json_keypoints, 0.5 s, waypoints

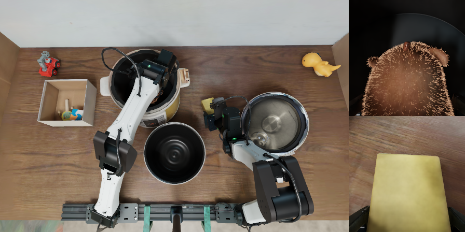R 413 -158 34, 72 25 -65, 32 -95 -2, 67. L 479 118 131, 26 34 -90, 79 -61 0, 75. Camera 156 0 858, 27 1 -96, 0 -100 -1
{"right": {"points": [327.0, -188.6, 111.8, 399.1, -117.1, 34.4, 426.8, -199.9, 33.0]}, "left": {"points": [447.9, 77.6, 239.3, 516.9, 88.9, 130.9, 441.8, 146.8, 130.6]}}

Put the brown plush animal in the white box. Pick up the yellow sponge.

{"right": {"points": [325.7, -188.8, 111.2, 400.6, -125.9, 33.5, 422.6, -191.9, 32.4]}, "left": {"points": [448.1, 77.6, 237.1, 511.0, 93.7, 128.6, 447.9, 142.3, 128.5]}}
